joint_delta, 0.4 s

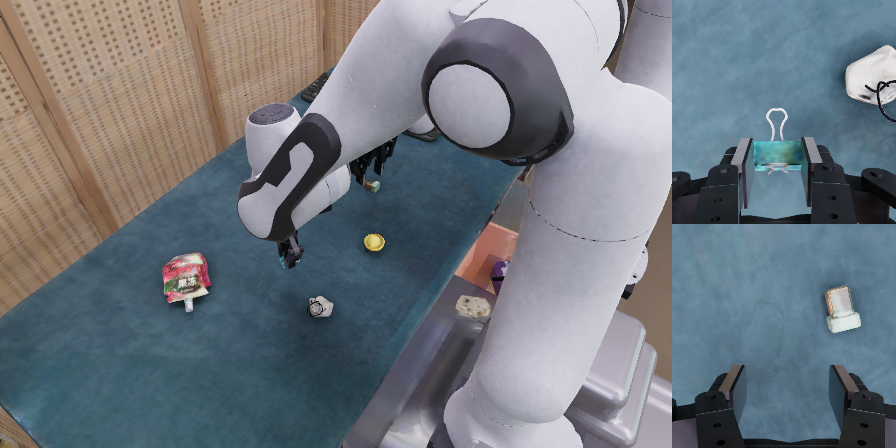R joints 5 8 13 -144 -6 152 -7, 450 -105 99, 2 -1 -100, -27 -96 0, 46. L joints 1 7 -7 -144 3 150 66, 458 198 105, -1 2 -100, -86 51 2, 25. Camera 36 654 864, 38 -56 -74, -83 -56 0

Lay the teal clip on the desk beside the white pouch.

R468521490525510485388501 L520396519376465528534475
